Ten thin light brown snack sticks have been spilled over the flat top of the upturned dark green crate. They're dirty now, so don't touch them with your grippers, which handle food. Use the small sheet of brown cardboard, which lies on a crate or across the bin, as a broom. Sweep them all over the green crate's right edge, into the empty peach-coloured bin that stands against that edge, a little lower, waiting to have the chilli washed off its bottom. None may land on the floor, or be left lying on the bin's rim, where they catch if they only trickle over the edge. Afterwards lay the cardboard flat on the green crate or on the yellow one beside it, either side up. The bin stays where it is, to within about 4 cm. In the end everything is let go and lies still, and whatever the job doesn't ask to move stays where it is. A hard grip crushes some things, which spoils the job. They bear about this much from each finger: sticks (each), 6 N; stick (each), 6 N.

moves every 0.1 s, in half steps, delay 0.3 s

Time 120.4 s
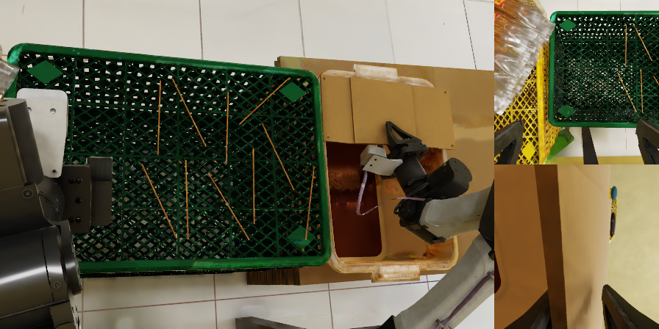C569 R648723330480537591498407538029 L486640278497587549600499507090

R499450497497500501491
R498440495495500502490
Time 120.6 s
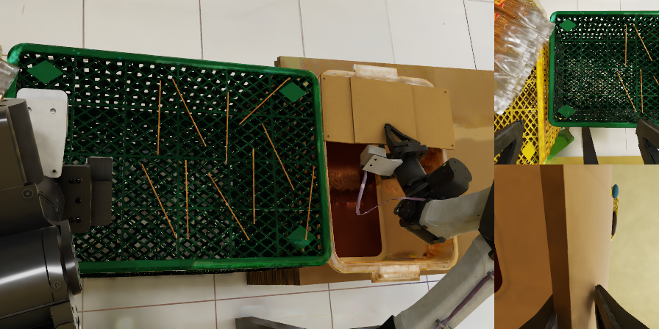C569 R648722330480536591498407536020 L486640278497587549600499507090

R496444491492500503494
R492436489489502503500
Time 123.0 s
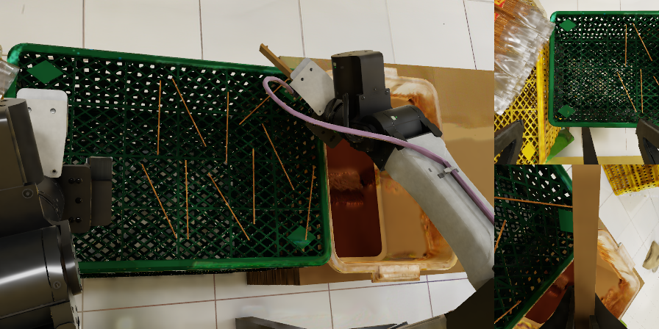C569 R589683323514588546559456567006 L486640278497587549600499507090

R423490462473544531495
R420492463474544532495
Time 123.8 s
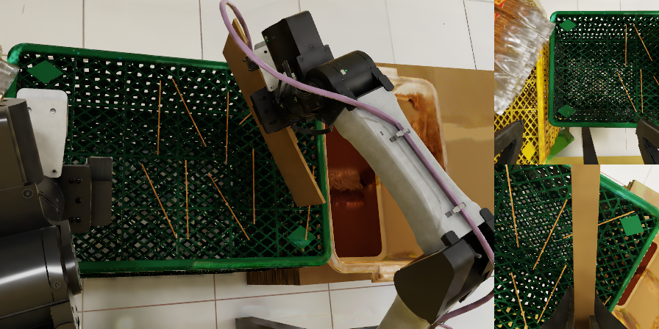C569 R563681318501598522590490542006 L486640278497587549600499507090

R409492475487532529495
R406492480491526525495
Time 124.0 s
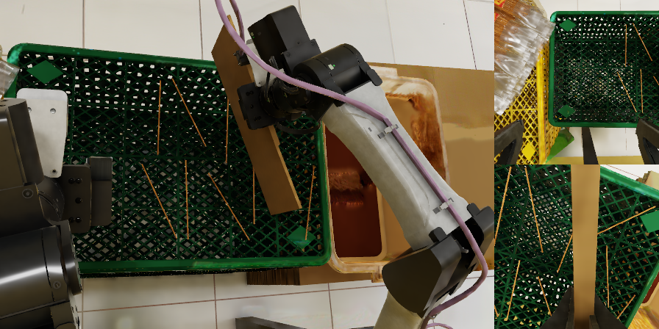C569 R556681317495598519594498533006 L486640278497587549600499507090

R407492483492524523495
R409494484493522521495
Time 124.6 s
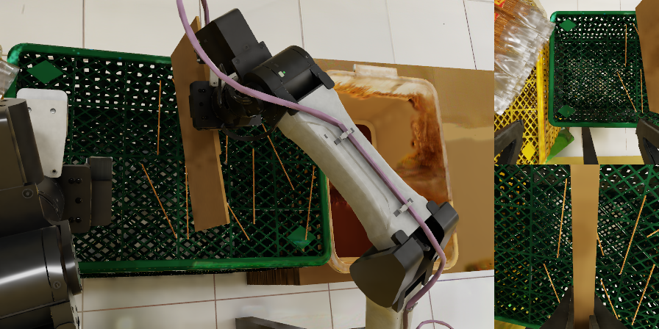C569 R534681312482597516598515516006 L486640278497587549600499507090

R449502498498512512495
R454506505501510512495
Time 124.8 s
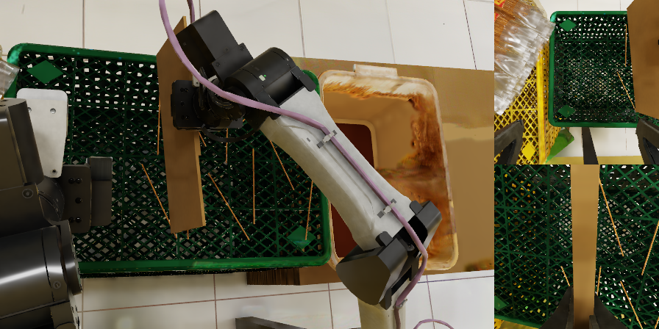C569 R526682310479597515598519511006 L486640278497587549600499507090

R458510507502508510495
R464516504503504508495
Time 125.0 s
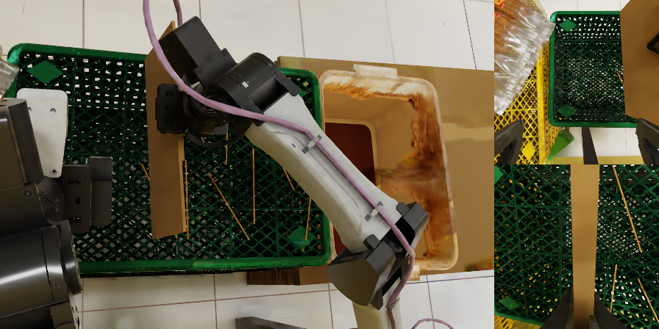C569 R523683309478596515597521508006 L486640278497587549600499507090

R469514507503500506495
R475510509503500506495
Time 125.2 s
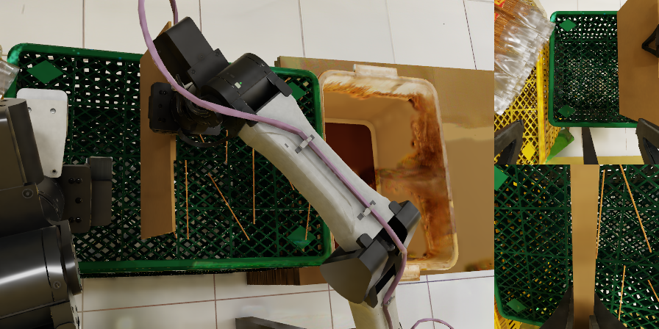C569 R521685309477596515597522505006 L486640278497587549600499507090

R480514508
R485516508
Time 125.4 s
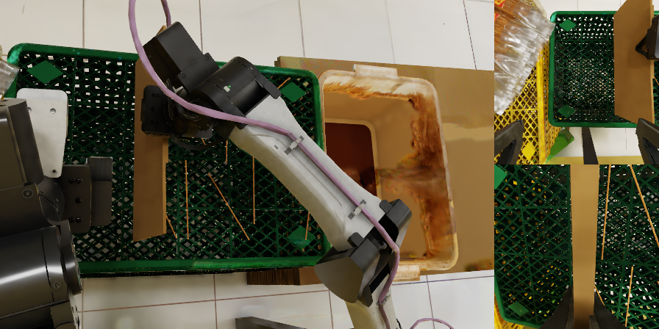C569 R519686309476596515597523505006 L486640278497587549600499507090

R486512506
R488514505
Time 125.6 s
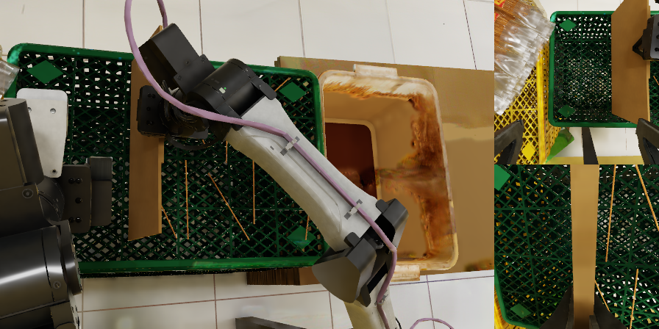C569 R518688309477596515597523504006 L486640278497587549600499507090

R491516504
R491510504
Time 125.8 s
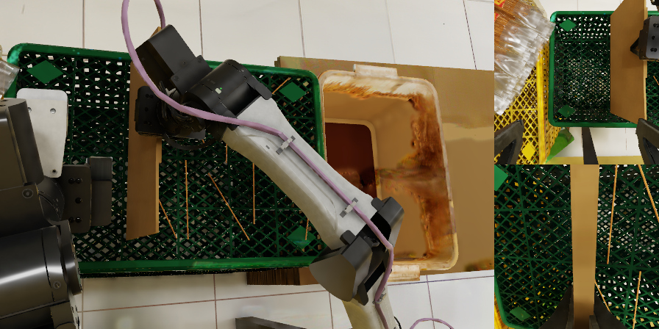C569 R518689310476596515597524504006 L486640278497587549600499507090

R492506503
R494506503
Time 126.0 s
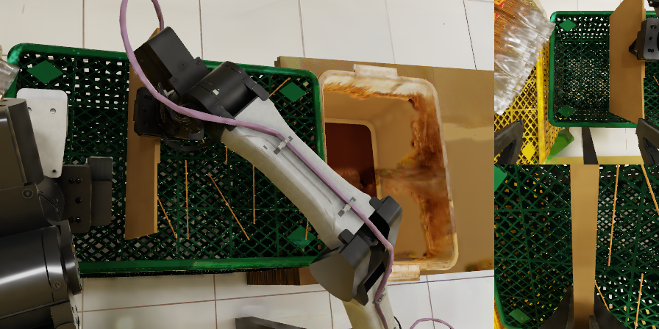C569 R517690310476596515597524504006 L486640278497587549600499507090

R494506503
R492506503
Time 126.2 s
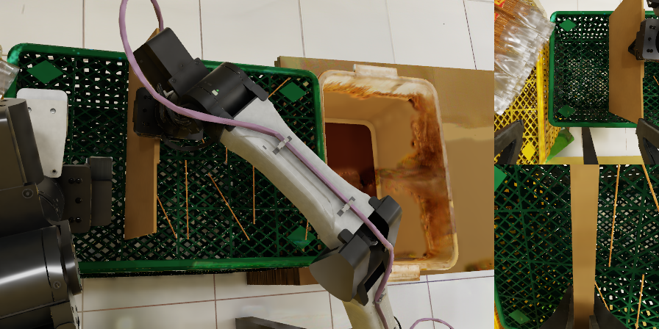C569 R517690310476596515597524504006 L486640278497587549600499507090

R494506503
R494506503
R494506503
R494506503
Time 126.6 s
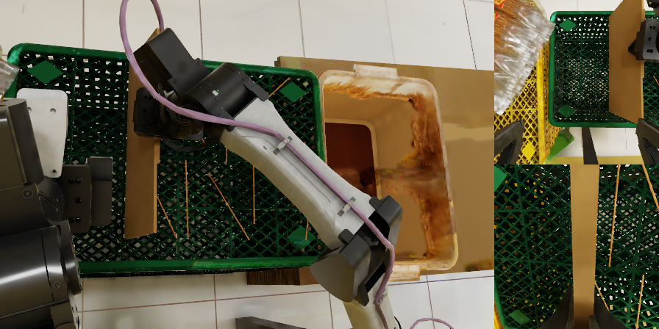C569 R517690310476596515597524504006 L486640278497587549600499507090

R494506503
R494506503
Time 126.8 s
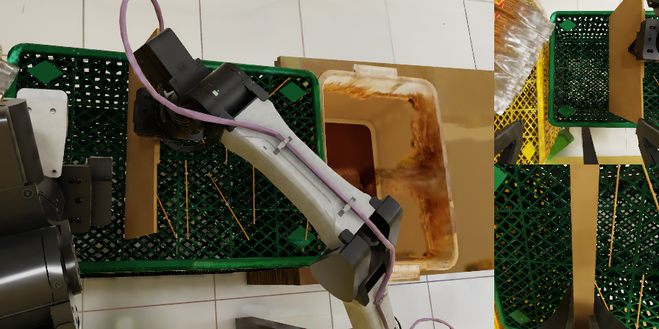C569 R517690310476596515597524504006 L486640278497587549600499507090

R494506503
R494506503
R494506503
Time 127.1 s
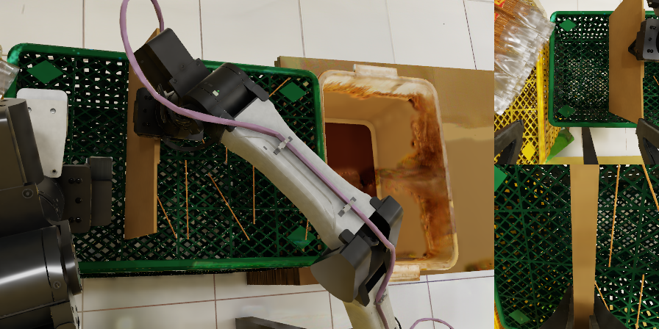C569 R517690310476596516597524504006 L486640278497587549600499507090

R513512505503498499505
R530520507
R555522507502498496500
R577520509501498494500
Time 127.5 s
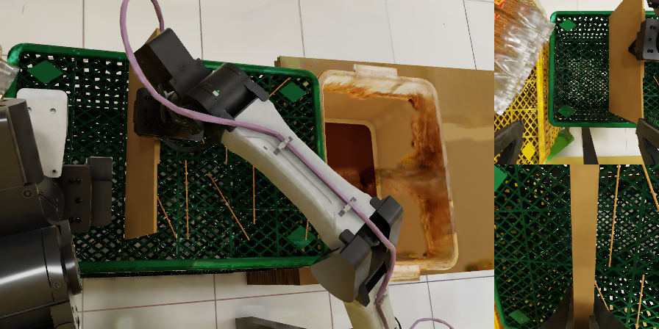C569 R518690310474595516597525504006 L486640278497587549600499507090

R591520507501496489500
R611518509501494485500
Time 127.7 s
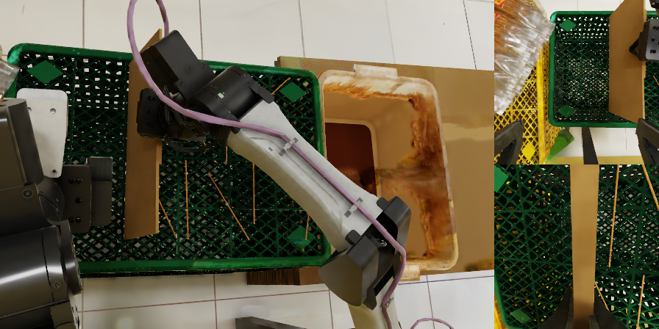C569 R519690310472595516596528504006 L486640278497587549600499507090

R624516509501494480500
R632516506500496478500
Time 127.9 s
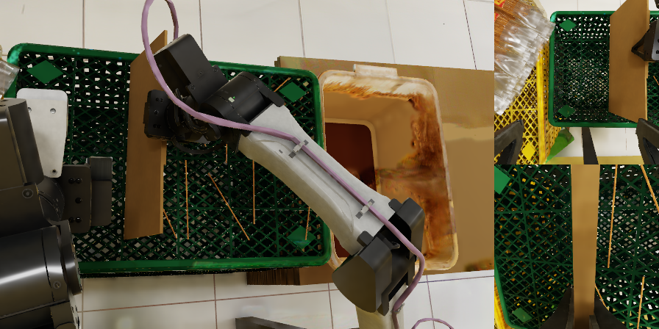C569 R522691310467593517594533503006 L486640278497587549600499507090

R633516505501496476500
R631514501499496477500
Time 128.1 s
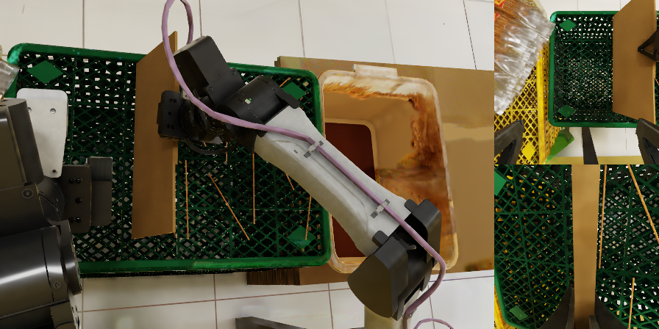C569 R527691311466593517594533504006 L486640278497587549600499507090

R632516497500496475500
R632516495499496477500
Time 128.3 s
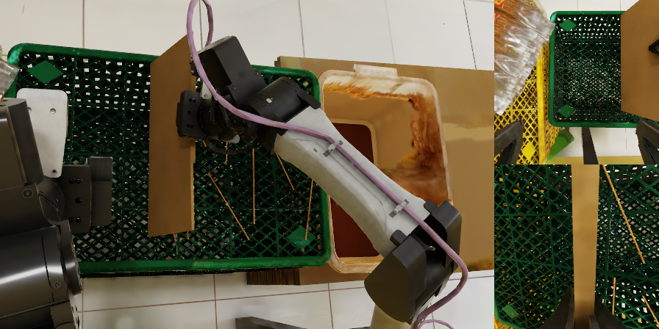C569 R534691312466592518594534504006 L486640278497587549600499507090

R632516490497496476500
R632516486497496476500
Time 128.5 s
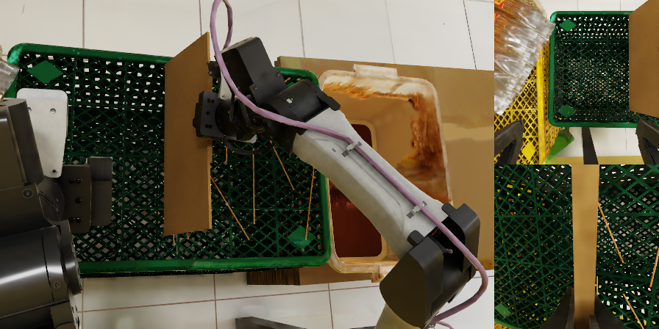C569 R541691313466592518594534504006 L486640278497587549600499507090

R629516482497494476500
R631516479497494476500
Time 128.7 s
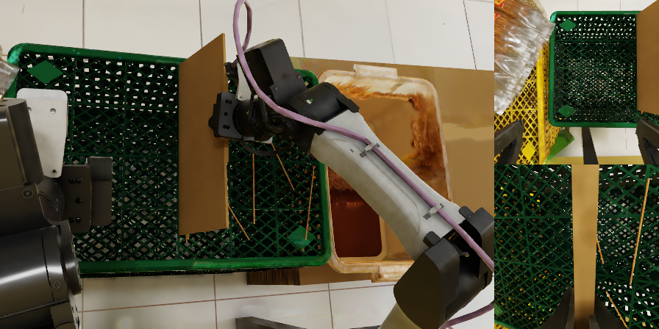C569 R549691313466592519594533504006 L486640278497587549600499507090

R629516478495494475500
R628516475494494477500
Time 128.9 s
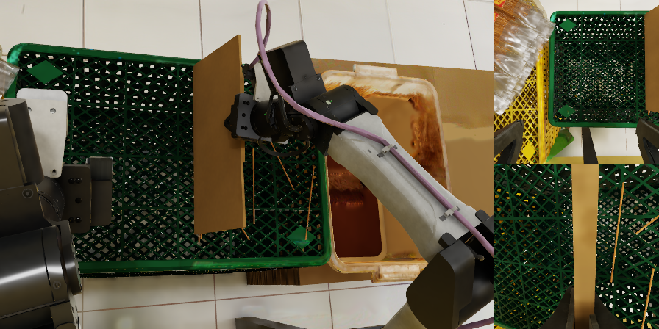C569 R555691313467592519594533504006 L486640278497587549600499507090

R627516474494494477500
R628516472494494477500
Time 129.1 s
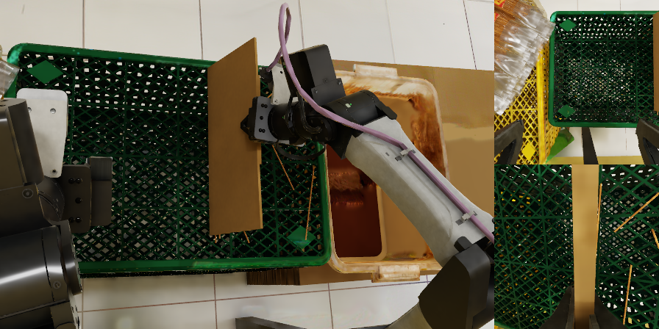C569 R562691313467592520594533504006 L486640278497587549600499507090

R627516470492494476500
R625516469492494476500
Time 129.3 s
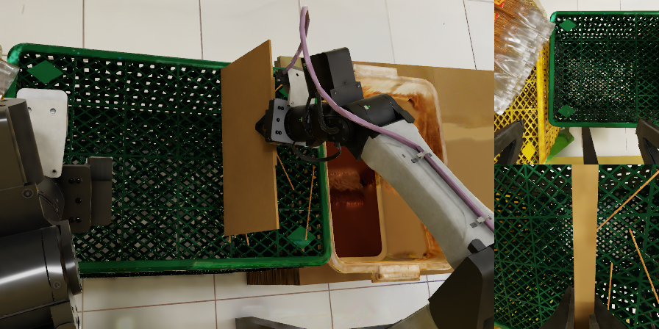C569 R568691313467592520594533504006 L486640278497587549600499507090

R628514463492494460500
R630510460491494443500
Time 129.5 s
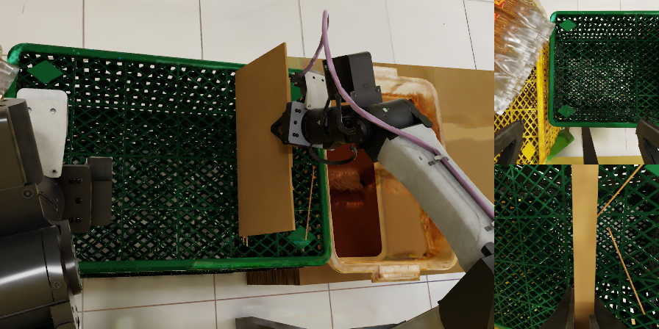C569 R575691313467592521594533504006 L486640278497587549600499507090

R634504455493494428500
R644502454491496418500
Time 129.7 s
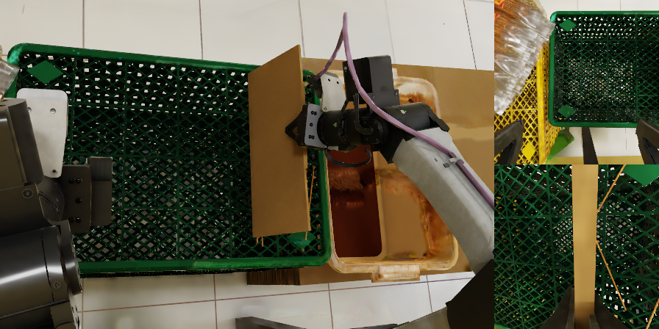C569 R582691313468592522595532503006 L486640278497587549600499507090

R654500452491498414500
R659500451489500413500
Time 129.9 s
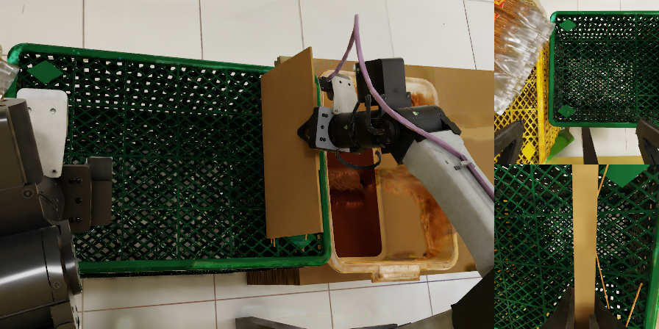C569 R587690312476594523597524504006 L486640278497587549600499507090

R660498449487502414500
R659496448487502414500
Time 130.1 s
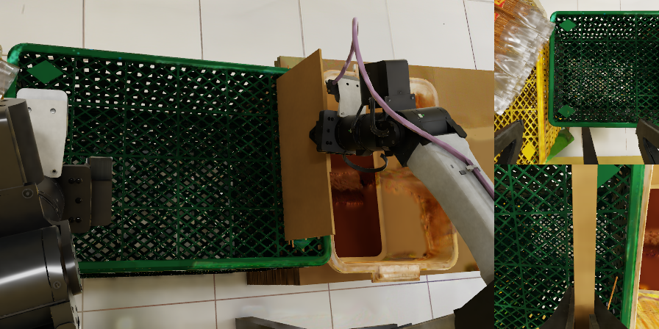C569 R593690311489596525599510505006 L486640278497587549600499507090

R625496451485502433500
R597468465484502453500
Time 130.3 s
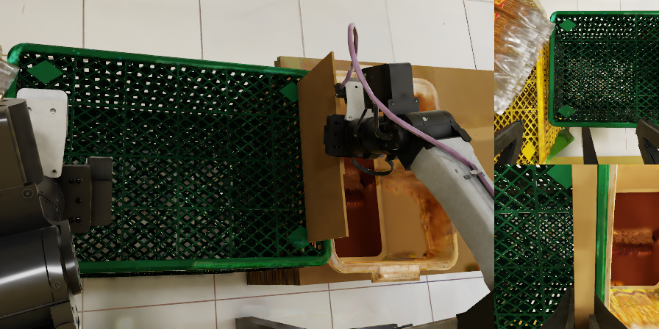C569 R601689310505596526600494504006 L486640278497587549600499507090

R568428495492500473500
R548400525499498484500
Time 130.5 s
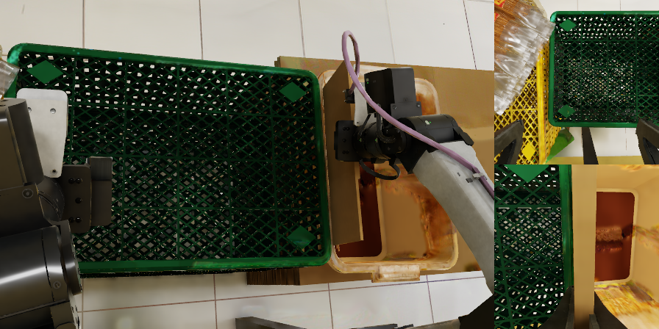C569 R611692307523595522597476504006 L486640278497587549600499507090

R537396533501496489500
R527432514496496491500
